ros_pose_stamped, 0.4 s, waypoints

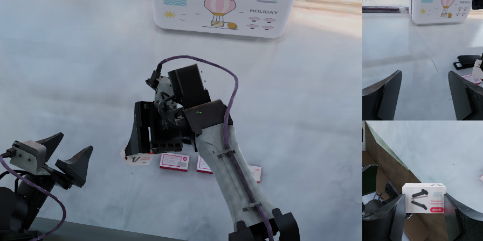R 363 93 150, 3 72 -69, 38 -65 -66, 51. L 344 228 172, 96 -28 3, -28 -95 13, 70. Camera 47 -45 1033, 41 7 -91, 16 -99 0
right_pose: {position: {x: 0.3628, y: 0.0933, z: 0.1499}, orientation: {x: -0.904, y: -0.172, z: -0.089, w: 0.382}}
right_gripper: {position: 0.0515}
left_pose: {position: {x: 0.3440, y: 0.2284, z: 0.1716}, orientation: {x: 0.694, y: -0.052, z: 0.703, w: 0.146}}
left_gripper: {position: 0.0701}

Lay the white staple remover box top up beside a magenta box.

right_pose: {position: {x: 0.3826, y: 0.0965, z: 0.1349}, orientation: {x: -0.930, y: -0.129, z: -0.198, w: 0.283}}
right_gripper: {position: 0.0107}
left_pose: {position: {x: 0.3436, y: 0.2942, z: 0.1816}, orientation: {x: 0.690, y: 0.009, z: 0.720, w: 0.077}}
left_gripper: {position: 0.0703}
